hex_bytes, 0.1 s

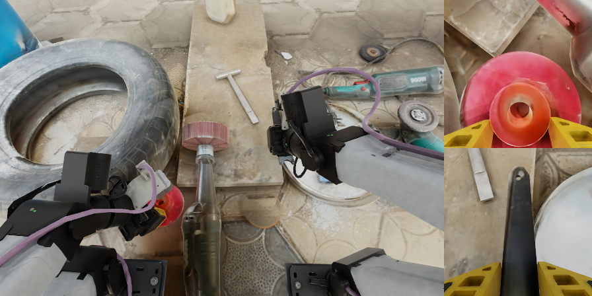R 138 512 310, -7 79 61, 99 1 10, 28. L -159 537 150, 40 86 33, 64 0 -77, 43. Camera 625, -1 88 48, 100 1 0

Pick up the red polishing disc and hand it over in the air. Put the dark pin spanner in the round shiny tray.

7FD81C80F7E87FB822C16800800800800800800964
